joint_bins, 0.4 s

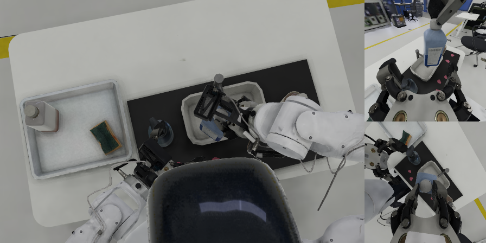R joints -20 -26 22 -139 -13 17 66, 315 -96 320, 31 45 -84, 82 -57 0, 32. L joints 104 -54 -52 -123 78 -4 0, 283 -4 250, 62 -77 -14, -78 -63 2, 114. Camera 160 20 1348, 15 -2 -99, -16 -99 0

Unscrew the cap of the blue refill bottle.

129 128 127 128 128 128 128 0 123 122 135 134 135 125 134 244
